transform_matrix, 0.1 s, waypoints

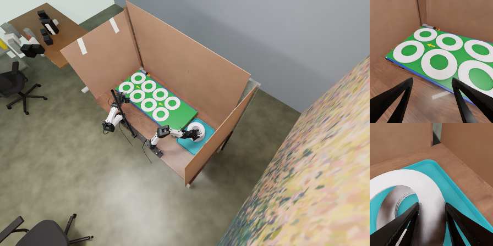R 438 -561 93, 69 -35 -64, -47 -88 -2, 48. L 208 355 213, 75 37 -54, 44 -90 0, 72. Camera -278 -984 2001, 34 30 -89, 66 -75 0
right matrix: 0.556 -0.469 0.686 0.438 -0.309 -0.883 -0.353 -0.561 0.772 -0.016 -0.636 0.093; gripper: 0.048
left matrix: 0.484 0.445 0.754 0.208 0.240 -0.896 0.374 0.355 0.842 0.000 -0.540 0.213; gripper: 0.072

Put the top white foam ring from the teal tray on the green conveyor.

right matrix: 0.534 -0.477 0.698 0.441 -0.294 -0.879 -0.376 -0.561 0.793 -0.004 -0.610 0.109; gripper: 0.043
left matrix: 0.484 0.446 0.753 0.208 0.242 -0.895 0.375 0.355 0.841 0.001 -0.541 0.212; gripper: 0.071
